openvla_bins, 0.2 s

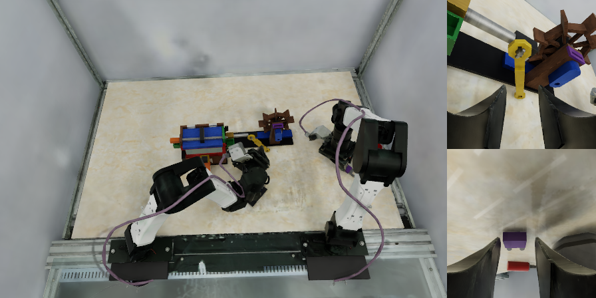R 438 54 1044, 16 57 81, 66 -67 34, 41. L 114 3 1011, 3 -82 57, 77 -34 -53, 36. Camera 963, -4 -51 -86

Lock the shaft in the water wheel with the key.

128 128 128 128 128 128 113 128 128 128 128 128 128 100
